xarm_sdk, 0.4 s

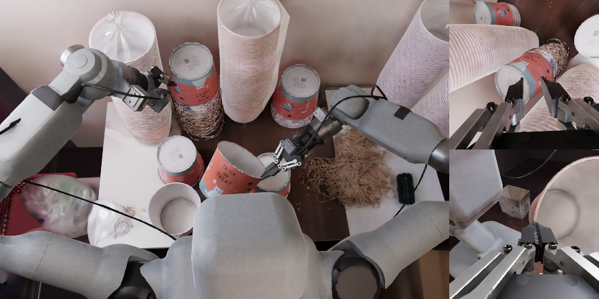R 279 -78 294, -47 76 -45, 86 50 -6, 4. L 489 156 438, 40 -39 -83, -54 63 -55, 22. Camera -45 26 1333, 37 0 -93, -4 -100 -1
right.set_servo_cartesian([278.9, -78.0, 293.7, -172.2, -63.3, 113.3])
right.set_gripper_position(31)
left.set_servo_cartesian([488.9, 155.7, 438.3, -146.4, 2.3, -137.8])
left.set_gripper_position(183)

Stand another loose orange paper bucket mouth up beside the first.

right.set_servo_cartesian([260.4, -82.7, 274.6, -185.9, -50.8, 134.6])
right.set_gripper_position(0)
left.set_servo_cartesian([489.2, 155.8, 438.5, -146.4, 2.4, -137.8])
left.set_gripper_position(190)
